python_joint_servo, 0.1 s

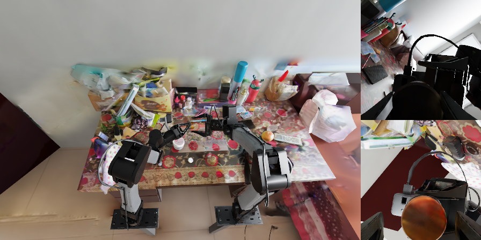R joints 7 94 63 -6 -63 103, 378 -45 214, 25 93 -27, -75 1 -66, 67. L joints -20 105 38 79 39 -67, 376 -11 211, 50 -85 15, -50 -14 85, 41. Camera -125 56 887, 62 -4 -78, -3 -100 2
right.servo_j([0.113, 1.643, 1.095, -0.108, -1.107, 1.791])
right.gripper.move(0.067)
left.servo_j([-0.350, 1.834, 0.659, 1.372, 0.679, -1.171])
left.gripper.move(0.041)

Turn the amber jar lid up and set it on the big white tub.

right.servo_j([0.124, 1.658, 1.093, -0.102, -1.087, 1.794])
right.gripper.move(0.063)
left.gripper.move(0.030)
